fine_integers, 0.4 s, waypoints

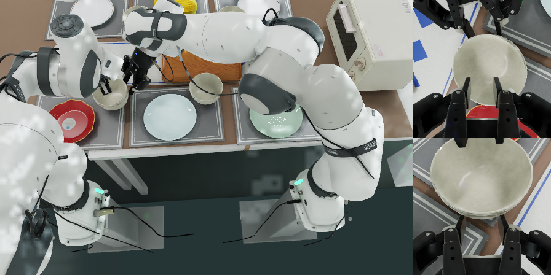R 358 242 40, -37 55 -75, 83 56 0, 46. L 319 295 117, 22 9 -97, -89 -39 -24, 32. Camera -257 -12 931, 41 -2 -91, -5 -100 0
35769,24165,3958,-11613,-21708,-4423,4587,31891,29487,11675,-24614,16088,-2026,3173

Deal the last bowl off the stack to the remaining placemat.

35794,24165,3976,-11605,-21689,-4425,4629,27896,25707,10197,-26267,12320,-1567,3149
